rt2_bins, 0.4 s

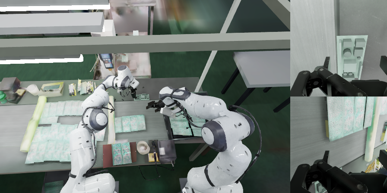R 537 -35 159, 8 66 -75, -5 75 66, 88. L 760 79 59, 0 -25 -97, 100 1 0, 88. Camera -88 40 1250, 57 -3 -82, -4 -100 0

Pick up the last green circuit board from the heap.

0 143 122 146 184 131 121 0 128 120 97 128 128 128 0
